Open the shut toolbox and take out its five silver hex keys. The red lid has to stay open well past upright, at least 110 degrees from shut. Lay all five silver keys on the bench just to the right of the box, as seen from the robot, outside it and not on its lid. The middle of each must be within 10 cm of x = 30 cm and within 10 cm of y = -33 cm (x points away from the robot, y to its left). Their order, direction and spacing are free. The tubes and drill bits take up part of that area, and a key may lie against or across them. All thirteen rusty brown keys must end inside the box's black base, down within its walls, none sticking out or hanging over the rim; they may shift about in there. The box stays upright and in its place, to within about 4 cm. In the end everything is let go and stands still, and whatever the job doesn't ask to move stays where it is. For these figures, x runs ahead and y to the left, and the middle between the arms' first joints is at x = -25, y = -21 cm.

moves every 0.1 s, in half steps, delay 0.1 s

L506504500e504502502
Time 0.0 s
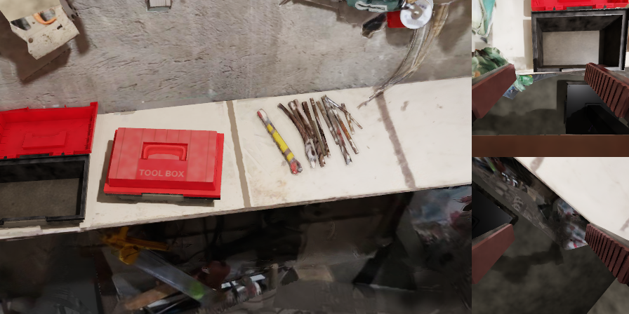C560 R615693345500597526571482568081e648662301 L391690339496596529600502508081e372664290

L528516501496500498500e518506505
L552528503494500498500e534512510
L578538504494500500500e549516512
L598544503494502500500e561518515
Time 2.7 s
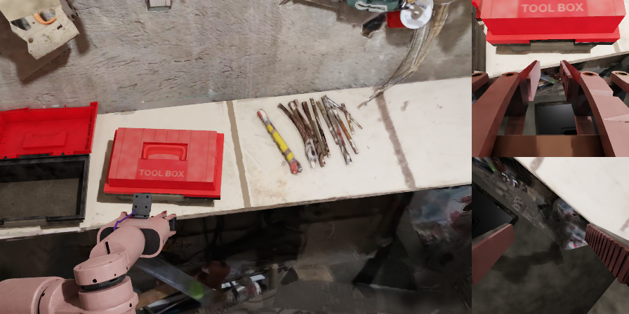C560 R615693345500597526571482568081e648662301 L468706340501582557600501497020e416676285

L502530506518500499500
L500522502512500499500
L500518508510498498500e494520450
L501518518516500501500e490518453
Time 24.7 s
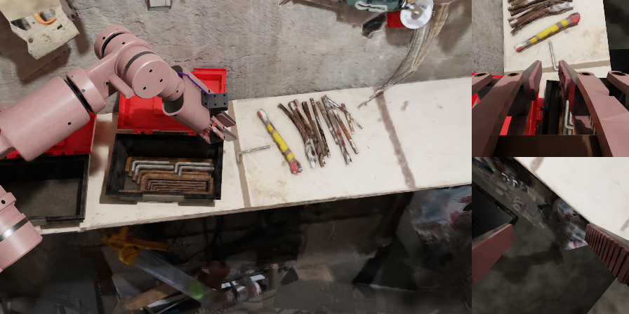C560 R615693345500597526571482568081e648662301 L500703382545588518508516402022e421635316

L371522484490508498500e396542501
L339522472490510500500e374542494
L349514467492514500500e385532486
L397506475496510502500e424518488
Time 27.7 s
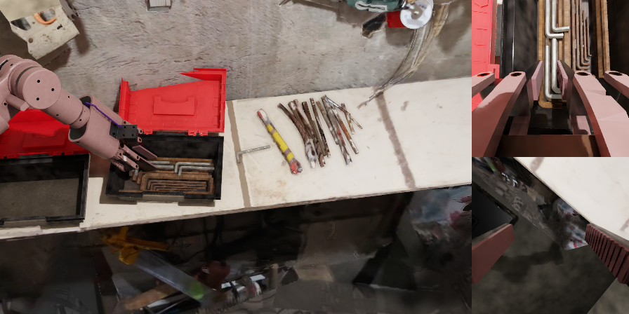C560 R615693345500597526571482568081e648662301 L461721375548588507499509400018e393650310

L498502498500500502494
L500502500500500502495
L500500500500502500495
L498500500500502500495
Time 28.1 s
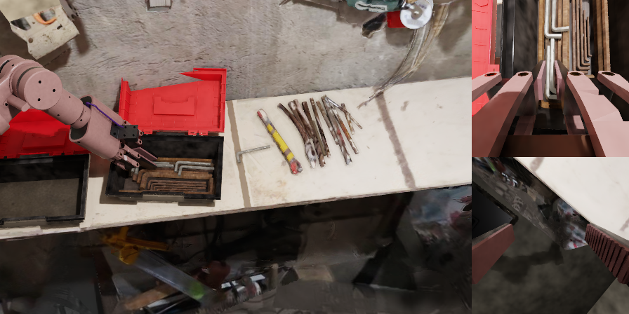C560 R615693345500597526571482568081e648662301 L461721375547588507499509400011e393650310

L498502500500500500495
L500502500500500500495
L500488500500500500507
L500478500
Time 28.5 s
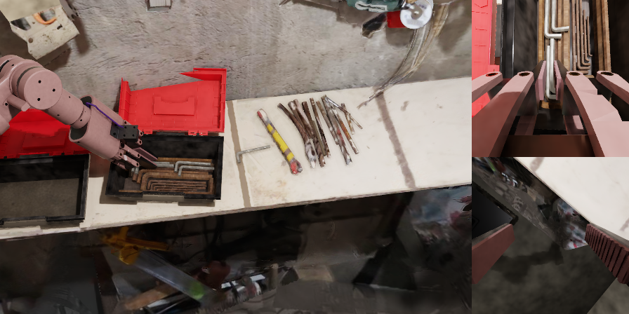C560 R615693345500597526571482568081e648662301 L461721375547588507498509400010e393649310

L502474500
L504474500
L506472500502498500500
L508472502
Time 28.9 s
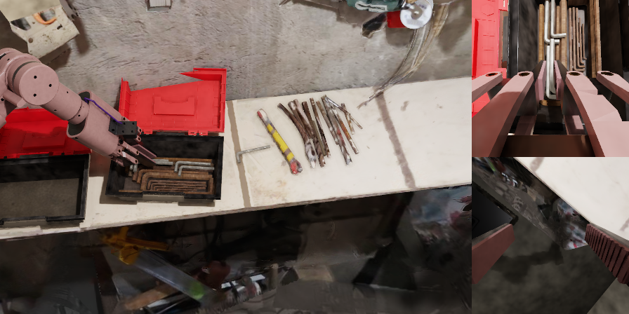C560 R615693345500597526571482568081e648662301 L462716374547588507499509400010e392649311

L508476500502498500500
L510476500502496500500
L512476501502496500500
L514476501504496500500
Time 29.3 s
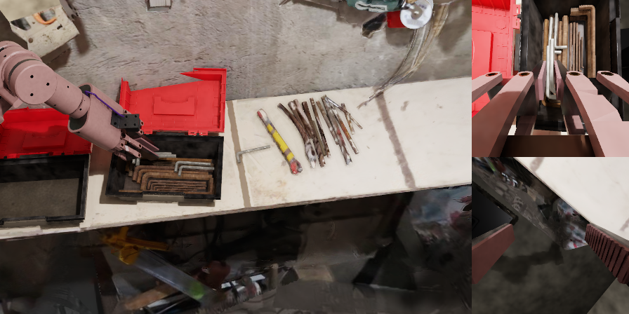C560 R615693345500597526571482568081e648662301 L464711374547588510502510401010e392648311

L514478501504494500500
L516478501504494500500
L518480499504494500500
L520482499504494500500
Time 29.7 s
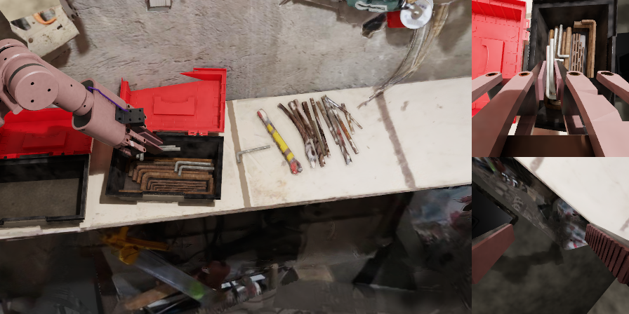C560 R615693345500597526571482568081e648662301 L466706375546588515507514401010e392649311

L512490501
L504498500
hold
hold
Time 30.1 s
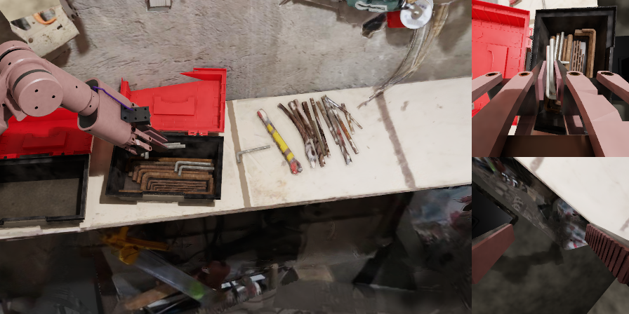C560 R615693345500597526571482568081e648662301 L468704375545587517509515402010e394649311

L524502503500498500500e518500503
L584504508500494498500e564496509
L648504507502492498500e614486512
L680496497504492500500e640472507
L671484488508496502500e632464498
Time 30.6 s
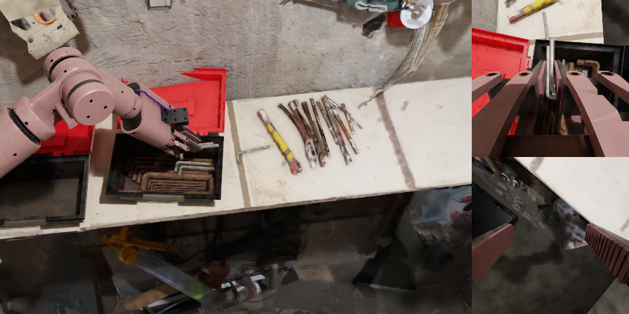C560 R615693345500597526571482568081e648662301 L489706376544587520515515402010e408648312

L617480486508500502500e588472494
L546490492e534488496
L508498498
hold
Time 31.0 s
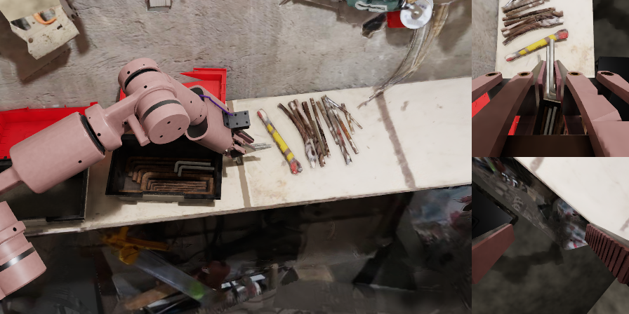C560 R615693345500597526571482568081e648662301 L509703374543587524516519403010e425643312

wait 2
L504510500
L508520500
L508522498
L508522498
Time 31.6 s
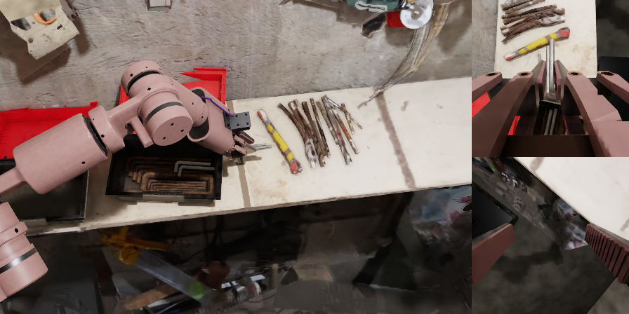C560 R615693345500597526571482568081e648662301 L509706375543587525516519403010e425643311

L508524498
L506526498
L506524500
L506524500
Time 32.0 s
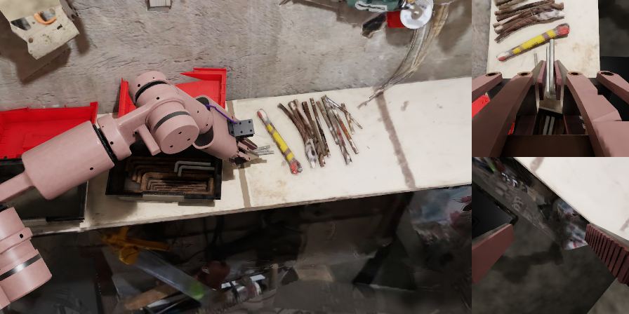C560 R615693345500597526571482568081e648662301 L511711375543587524516519403010e427644310

L504524498
L502526498
L502526500
L502524498
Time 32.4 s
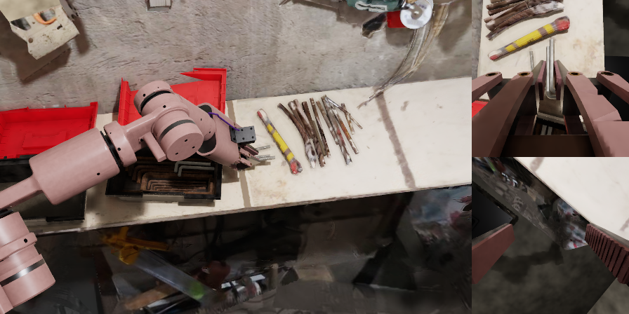C560 R615693345500597526571482568081e648662301 L512716375543587524516519403010e428645309

L502524498
L502524500
L500520500
L500516498
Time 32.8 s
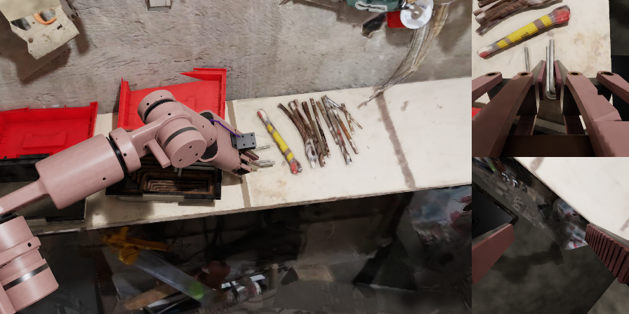C560 R615693345500597526571482568081e648662301 L512721375543587524516519403010e430646308

L500512498
L500510500
L500504500500500500514
L500500500500500500510
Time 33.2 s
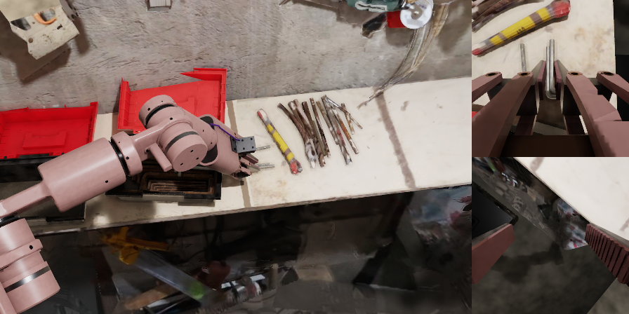C560 R615693345500597526571482568081e648662301 L512723375543587524516519403012e430646308

L500500500500500500507
hold
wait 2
L500490500
L500478500
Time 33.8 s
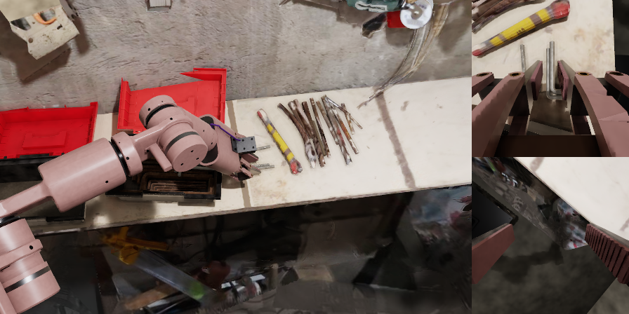C560 R615693345500597526571482568081e648662301 L512723375543587524516519403020e430646308

L498474500500502498500
L498476500
L496476502
L496476502498502500500
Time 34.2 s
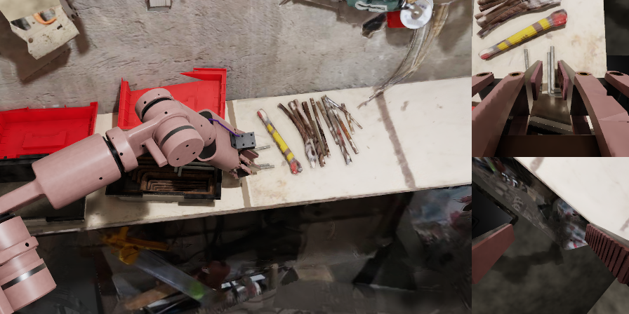C560 R615693345500597526571482568081e648662301 L512718374544587524515519403020e428646309

L494476502
L494474502498504500500
L492476500
L490476502498504500500
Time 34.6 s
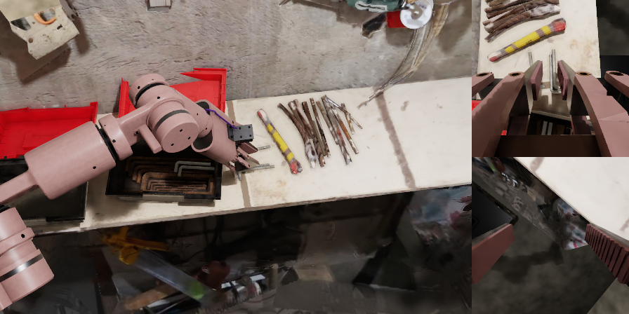C560 R615693345500597526571482568081e648662301 L511713374544587522513518402020e427644310

L488478499
L488476501498504500500
L488480501496506500500
L486480501496506500500
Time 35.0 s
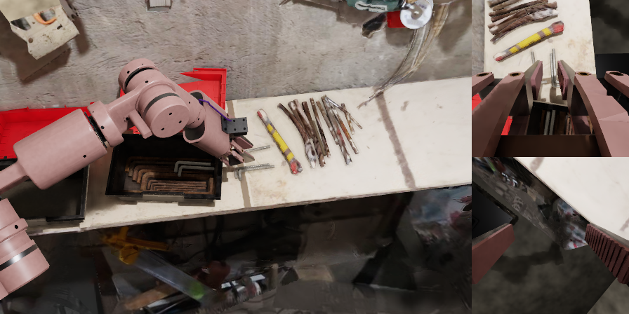C560 R615693345500597526571482568081e648662301 L508709374545587518510515402020e425641312

L484480501496508500500
L482480501496508500500
L490488504
L498496502
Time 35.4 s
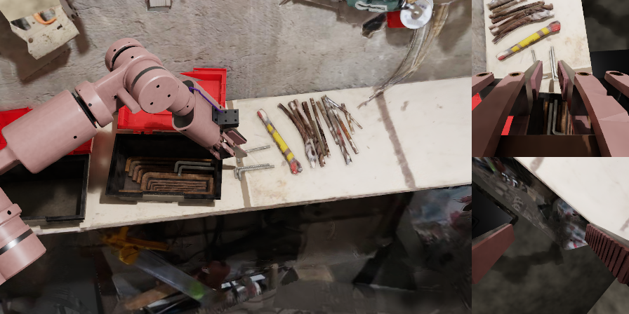C560 R615693345500597526571482568081e648662301 L505705374546588513504513401020e424638314

hold
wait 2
L454510502498504500500e464514504
L366524501492512500500e402532507
L344528498492512500500e390532503
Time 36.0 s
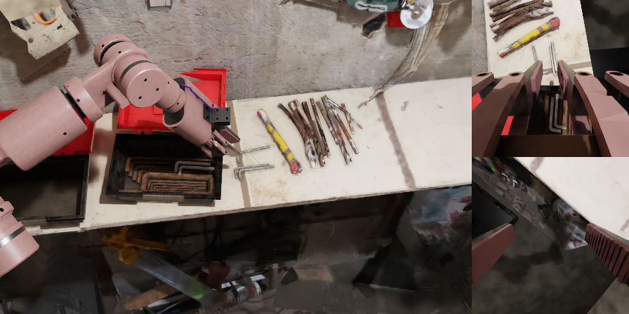C560 R615693345500597526571482568081e648662301 L497706374547588510500511401020e420639315

L418514502e442518499
L484504499
hold
hold
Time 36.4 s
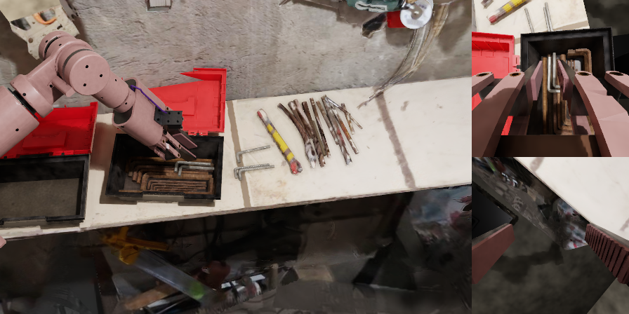C560 R615693345500597526571482568081e648662301 L482709374547588506497509400020e407643315

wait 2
L500510500
L500520500500502500500
L502524500
L502524500500502500500
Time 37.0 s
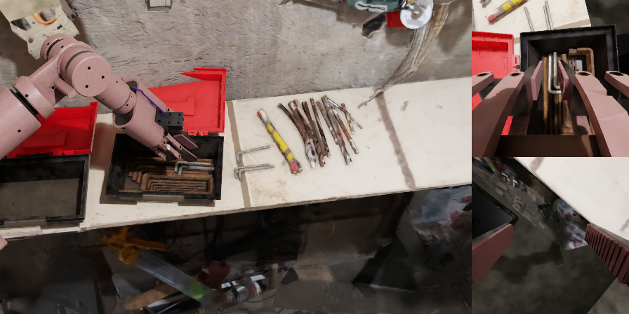C560 R615693345500597526571482568081e648662301 L482711374547588506496509400020e408643315

L500524500
L500524500
L500524498
L500524498500502502500
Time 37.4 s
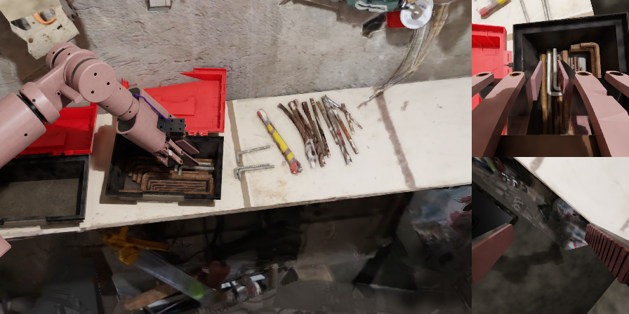C560 R615693345500597526571482568081e648662301 L482716374547588506496509400020e409644314

L500522500e510498500
L502516500
L500512500
L500510500
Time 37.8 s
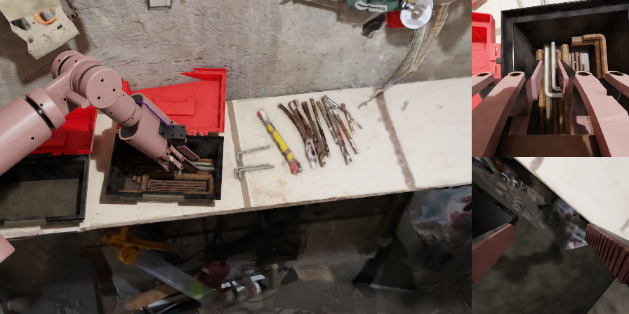C560 R615693345500597526571482568081e648662301 L482720374546588505495509401020e410644314

L500506500
L500506500
L500502500500500500495
L500502498500500500495
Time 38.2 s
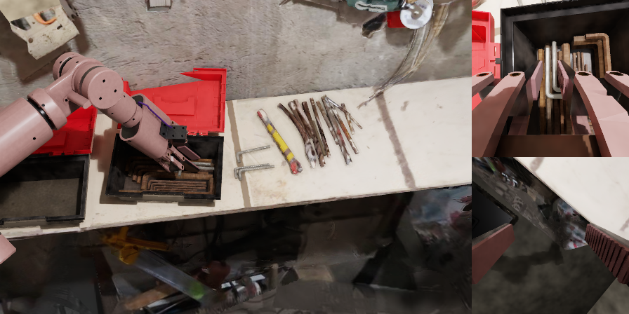C560 R615693345500597526571482568081e648662301 L482721374547588506495509401020e411644314

L500502498498500500495
L498500500498500500493
L500500500500500500495
L500502500502500500495
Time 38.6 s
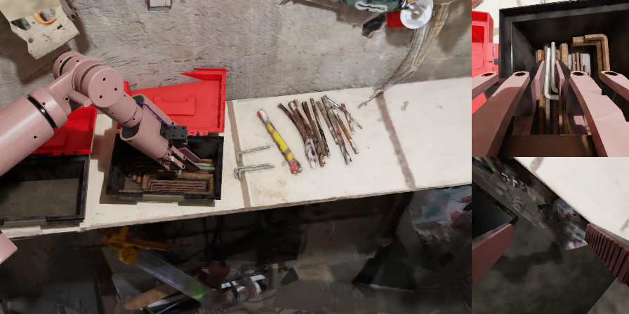C560 R615693345500597526571482568081e648662301 L483721374547588505495508400013e411644314

L500502500500500500495
L498502500500500500495
L498500500500500500495
L498502500500500500495
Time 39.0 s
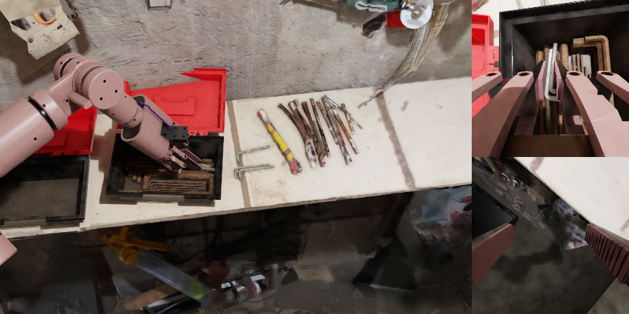C560 R615693345500597526571482568081e648662301 L483721374547588506495509401010e411644314

L500500500500500500495
L500488500500500500507
L500478500
L502474500
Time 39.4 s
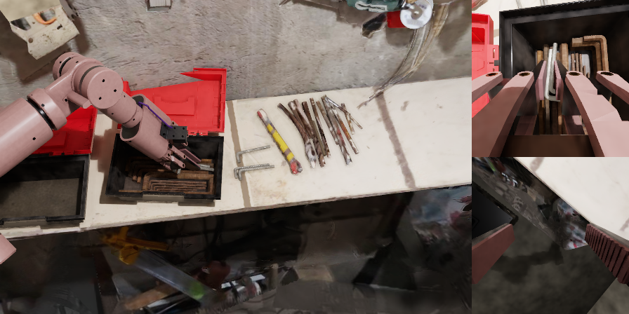C560 R615693345500597526571482568081e648662301 L483720374547588505495509400010e410644314

L502474500
L502474500502498500500
L502474502
L504474502502496500500
